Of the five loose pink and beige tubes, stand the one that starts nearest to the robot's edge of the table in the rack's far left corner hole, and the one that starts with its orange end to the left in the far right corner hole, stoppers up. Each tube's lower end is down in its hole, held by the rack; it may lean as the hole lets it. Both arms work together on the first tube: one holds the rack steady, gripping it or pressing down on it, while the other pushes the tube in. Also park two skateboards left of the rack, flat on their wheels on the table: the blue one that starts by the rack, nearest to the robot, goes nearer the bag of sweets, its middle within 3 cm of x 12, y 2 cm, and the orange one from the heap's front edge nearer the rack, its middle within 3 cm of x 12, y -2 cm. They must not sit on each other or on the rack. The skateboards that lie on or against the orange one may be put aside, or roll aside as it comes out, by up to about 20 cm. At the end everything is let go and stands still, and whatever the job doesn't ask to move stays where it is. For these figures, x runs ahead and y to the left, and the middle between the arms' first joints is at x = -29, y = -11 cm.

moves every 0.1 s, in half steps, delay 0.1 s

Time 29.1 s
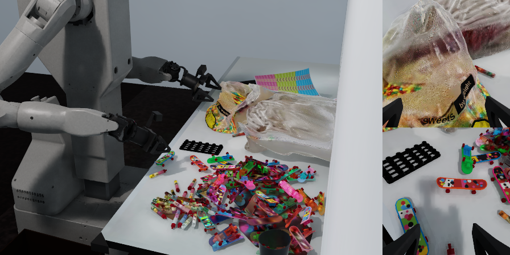C524 R479703657575556536546495411057e330665648 L529690759588536470459529414089e382676821

R484518522494464508500
R485516520494464508500
R487514517496468508500
R494508513497478505500
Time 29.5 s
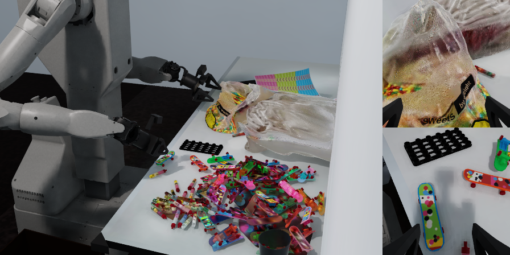C524 R474708662558563552569497428057e335660634 L529690759588536470459529414089e382676821

R496506512499482503500
R494506515499482503500
R493508517499482504500
R495506510499484503500
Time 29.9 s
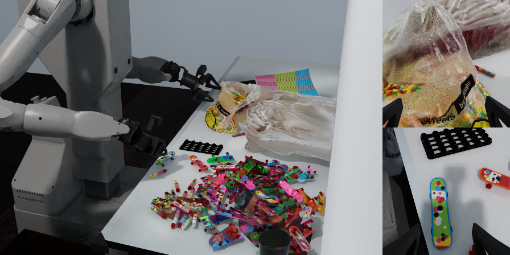C524 R472711664548565558578499437057e339658628 L529690759588536470459529414089e382676821

R498502507498490501500
R497502509499492503500
R494504515501488504500
R496502512501490502500
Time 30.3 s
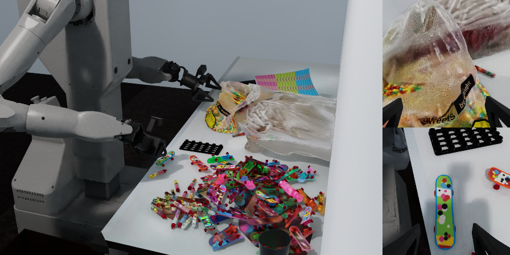C524 R472712664544567560581499442057e341658625 L529690759588536470459529414089e382676821

R503498503
R502496506
R502496506
R502496506
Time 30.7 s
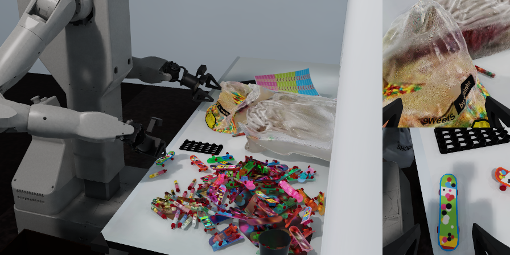C524 R471712665540568562584500445057e342658624 L529690759588536470459529414089e382676821

R501496508
R502496506
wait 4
R511512515
R522524528
R529536537502502499500
R532546532
R521530518
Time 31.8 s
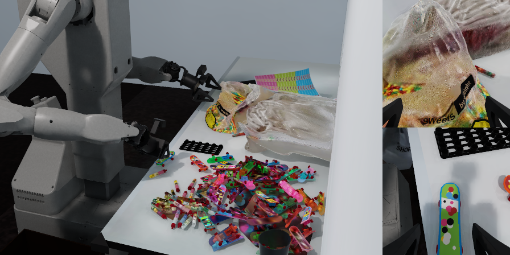C524 R474716670540567562584500446057e345661626 L529690759588536470459529414089e382676821

R513522506
R508520497
R505516496497502499464
R500510500498502501464
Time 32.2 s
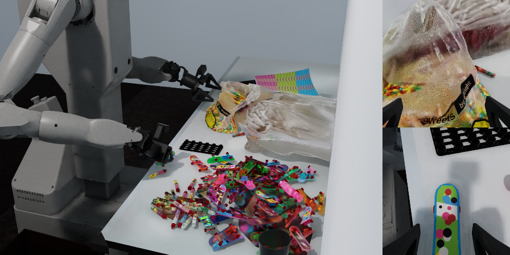C524 R477722672541567562583500445050e348665629 L529690759588536470459529414089e382676821

R499502503500500500478
R501500502500500500490
R500500500500500500490
R498500501500500500490
R497480499
R496460495
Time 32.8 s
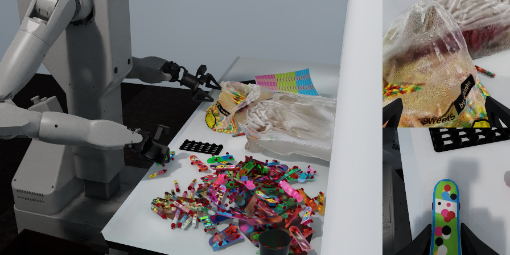C524 R477723672541568561583500444031e348665629 L529690759588536470459529414089e382676821

R496448493
R494448489
R496470493
R496490499
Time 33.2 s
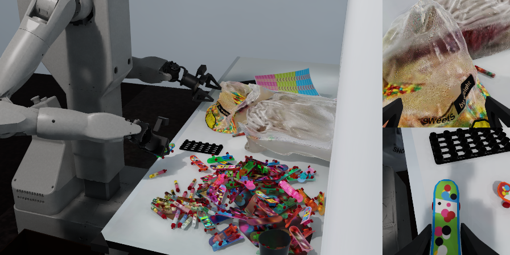C524 R477714672542567561583499444031e347663627 L529690759588536470459529414089e382676821

hold
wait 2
R501500502e500500500
R512500511504504499490e504506505
R526500521507510496490e509512509
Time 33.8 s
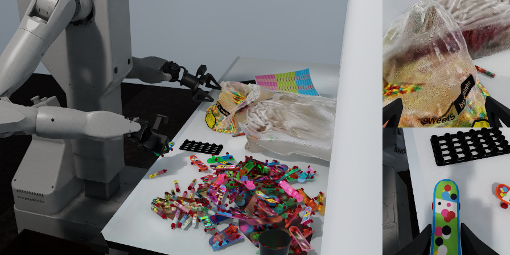C524 R476713672542567561583499444031e347662627 L529690759588536470459529414089e382676821

R541500535508516493490e514518516
R551498544509520491490e520524523
R559496552511524490490e526528527
R567496556512526492490e533532529
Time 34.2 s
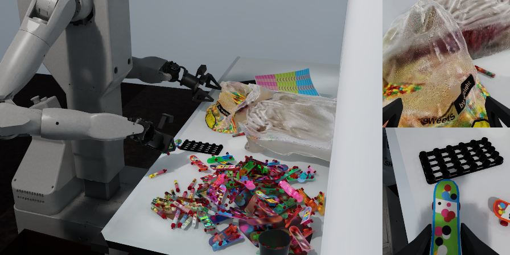C524 R484714679552562559576499435031e349665630 L529690759588536470459529414089e382676821

R570496563513528494490e539534534
R573494566511530494490e544536536
R570494570511530494490e547536539
R567494575509530497490e549534541
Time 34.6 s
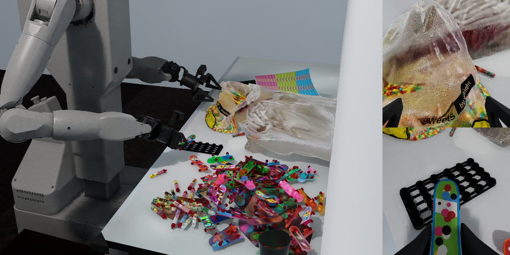C524 R496715691566555551560502420031e356672637 L529690759588536470459529414089e382676821

R563496574509532501490e554534541
R556496578507530502490e556532542
R549496578503526503490e558530542
R539496580502524506490e560526541
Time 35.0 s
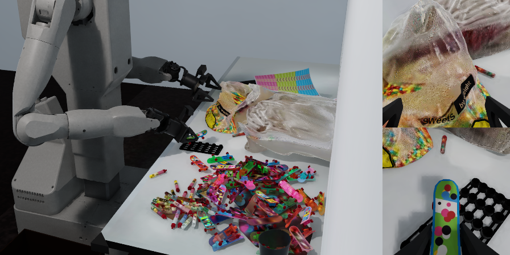C524 R506716706575554538541507409031e365678644 L529690759588536470459529414089e382676821

R532496578500522506490e560524541
R525492576496518508490e558520540
R518494572494516508490e557518538
R512490568494514506490e554514535
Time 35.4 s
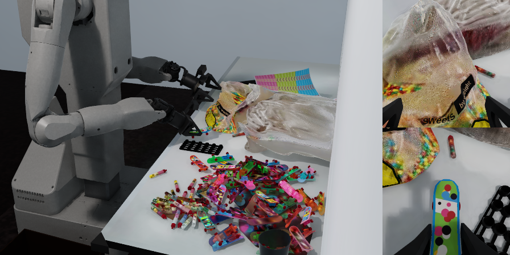C524 R510717719576559526528507404031e374682651 L529690759588536470459529414089e382676821

R508490561492512507490e550510530
R504492551492508507490e545508527
R504490543493506504490e539506523
R503490533492506503490e530504520
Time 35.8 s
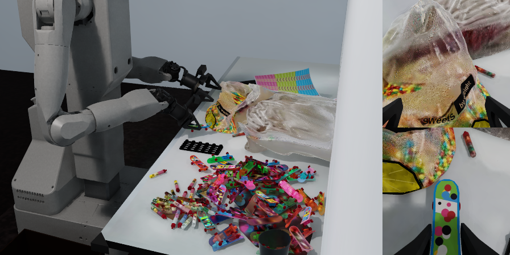C524 R510717733574565516518503402031e384684658 L529690759588536470459529414089e382676821

R502492525494504502490e523502513
R503494516e515502508
R504496505e508500504
R504498499
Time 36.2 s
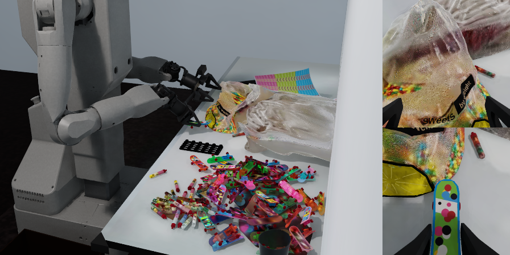C524 R510716737573567512516501401031e388685660 L529690759588536470459529414089e382676821

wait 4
R501510497
R502522499
R500532500
R499536503
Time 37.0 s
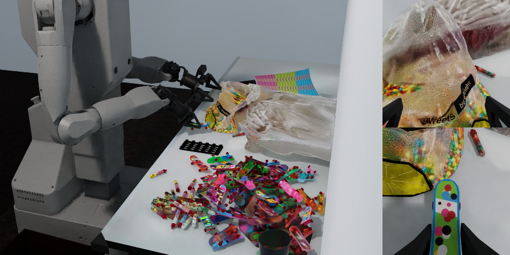C524 R510719737573567512516500401031e388685660 L529690759588536470459529414089e382676821

R500526500e490504514
R500516500e488504515
R497506499498500501514
R496502508500498500511
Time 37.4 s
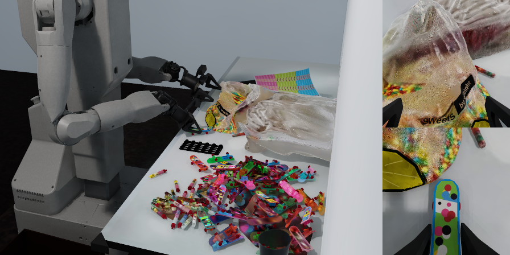C524 R510723736573567511515499401032e387685661 L529690759588536470459529414089e382676821

R499500504500500500508
hold
hold
hold
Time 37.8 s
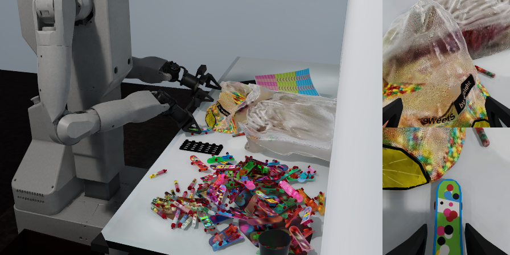C524 R510723737573567512516500401041e386685662 L529690759588536470459529414089e382676821

R497480499
R496460499
R494446500
R496444499
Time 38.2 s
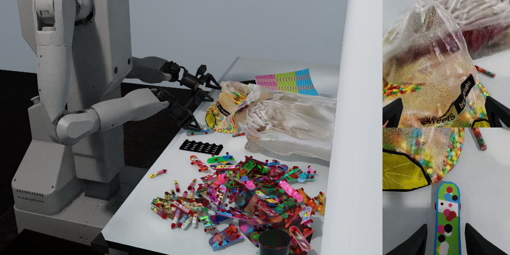C524 R510719737573567511516498401041e386685662 L529690759588536470459529414089e382676821

R496468499
R496490501
hold
hold
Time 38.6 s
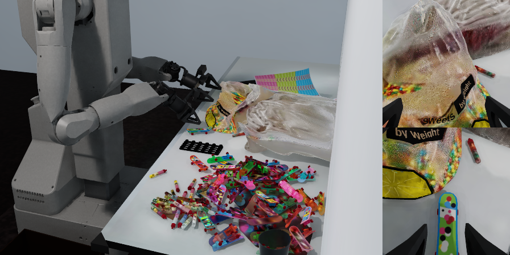C524 R509713737574566511516499401041e386685662 L529690759588536470459529414089e382676821

hold
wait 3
R499498484500506500506
R498494469500510500506
R495492447500518500518
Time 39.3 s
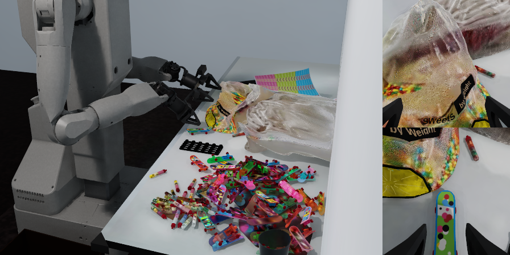C524 R509713735574567509513499401044e384685662 L529690759588536470459529414089e382676821

R491488435500524500515
R491490435500524500509e447504530
R489492441502522499517e442504542
R485492442502524499516
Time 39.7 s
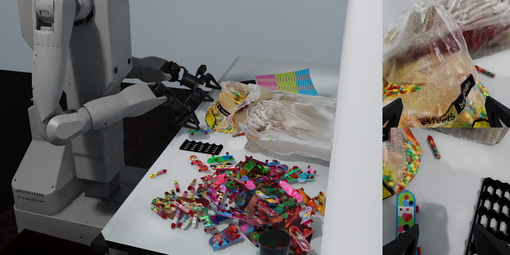C524 R509711720574567496497498400063e378685664 L529690759588536470459529414089e382676821

R484490446503524501509
R488488439502526499514e456502551
R495486428501528497513e456502563
R489490441502526499508
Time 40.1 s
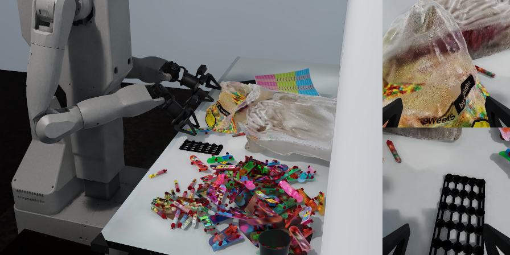C524 R507710708573567485482498402079e370686670 L529690759588536470459529414089e382676821

R484502453505522503500
R489500436502526499500e477498550
R495498428499526498500e482498546
R491502435502526499500
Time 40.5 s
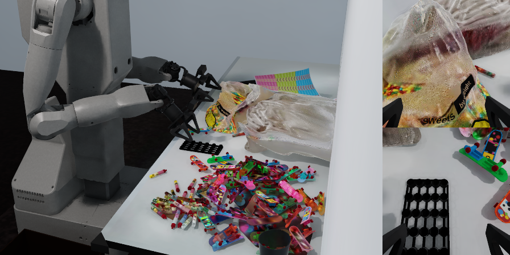C524 R505709691568567470462497408086e364686680 L529690759588536470459529414089e382676821

R491506448504524501500
R492504433500528500500e496498550
R494504439499524498500e500498544
R497504459501518497500
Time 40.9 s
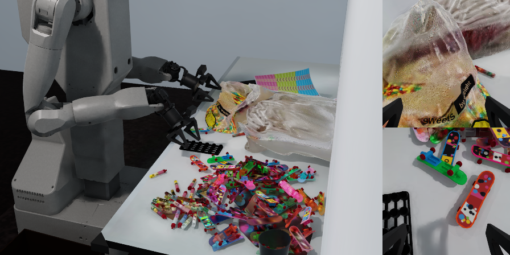C524 R503710679562567460448498415086e363685687 L529690759588536470459529414089e382676821

R497506472502514499500
R497504467502514499500
R499500471502510499500e504500524
R499500485502506499500e503500522
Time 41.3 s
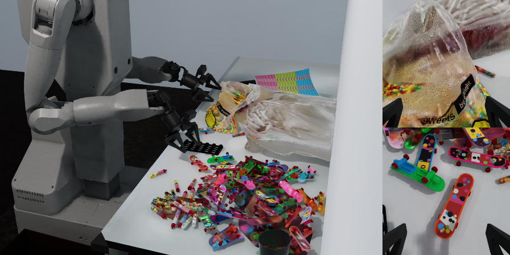C524 R502711670557567453437499422086e363685692 L529690759588536470459529414089e382676821

R499500492500506500500
R499500490500506500500
R499500485499506498500
R501498483499506498500
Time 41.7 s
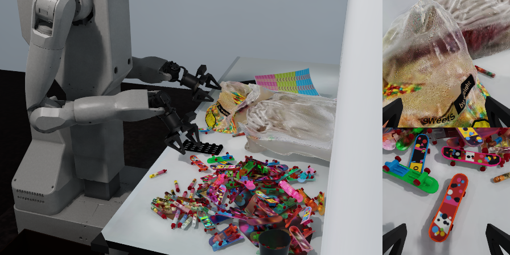C524 R502711668556567451435499424086e364685694 L529690759588536470459529414089e382676821

R501500483500506500500
R501500489
R501498497e503498516
Re501498515
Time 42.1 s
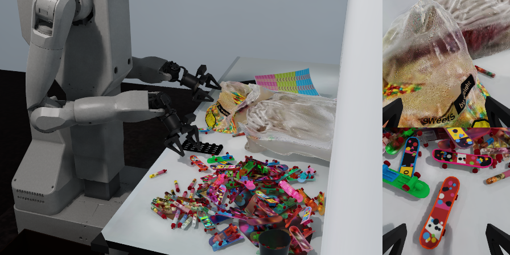C524 R501712665554567449432499427086e364685695 L529690759588536470459529414089e382676821

R503498501
hold
hold
hold
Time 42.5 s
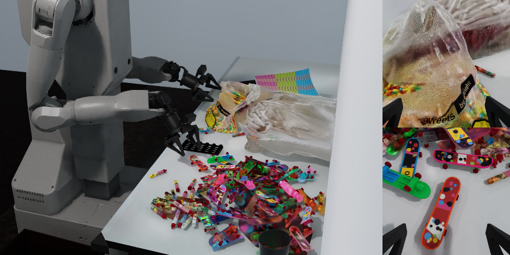C524 R502711666554567449432500427086e365685697 L529690759588536470459529414089e382676821

R514512491
R523526482
R529544473498502501500
R530548471e531502523
R520534483e520500529
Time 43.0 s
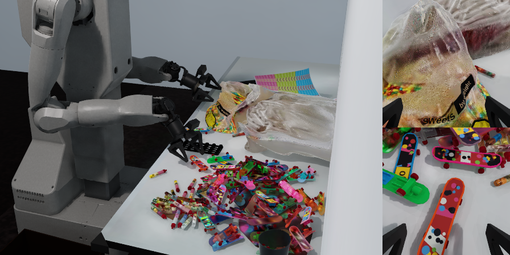C524 R506718662554567449432499427086e368686696 L529690759588536470459529414089e382676821

R505524496
R507522515
R502514499501502497460e503500508
R499510496500502500460
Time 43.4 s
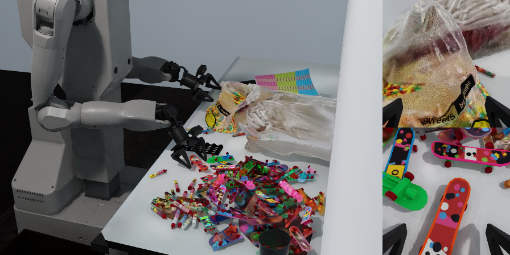C524 R508723662554567449432499427080e370686699 L529690759588536470459529414089e382676821

R498500494500502500460
R500500500500500500468
R500500500500500500484
R500500500500500500489
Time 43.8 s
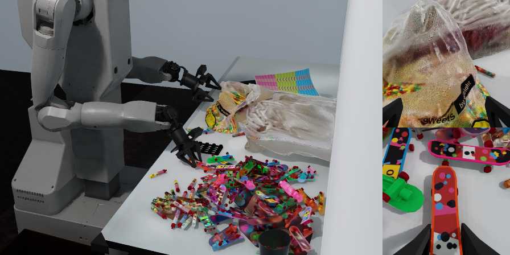C524 R507724660554567448431499427032e370686699 L529690759588536470459529414089e382676821

R500500500500500500489
R498500501500500500489
R497480503
R497480503e497500491 Le500500500
R497466503
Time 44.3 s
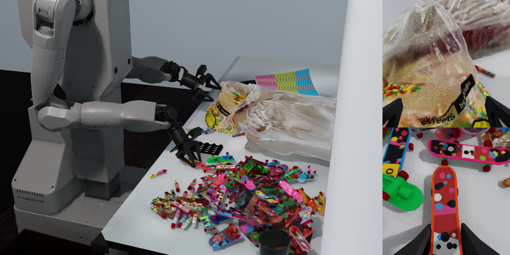C524 R507723661553567448431498427032e370686699 L529690759588536470459529414089e382676821

R498456507
R498466501e497502486 Le500500500
R499464503
R501480502
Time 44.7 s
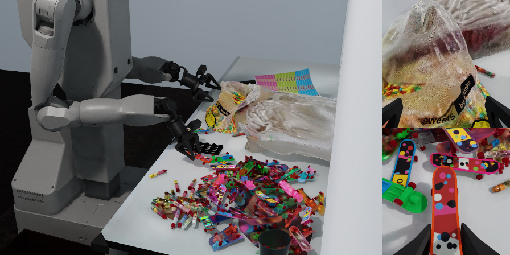C524 R506716662553567448431499428032e369686699 L529690759588536470459529414089e382676821

R501486496
R501494497
hold
hold
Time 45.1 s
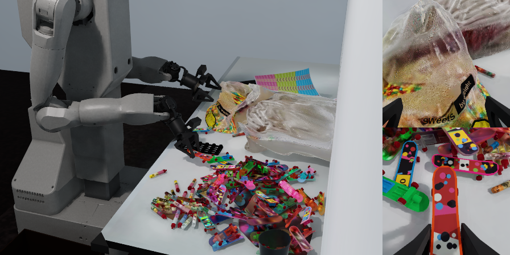C524 R506714662553567448432499427032e369686698 L529690759588536470459529414089e382676821

R500498506500494500490
R501496516500490500490
R501492534500478500490e480496503
R502492550500466500490e472496492
R496492558500464500490 L501498497501502502500
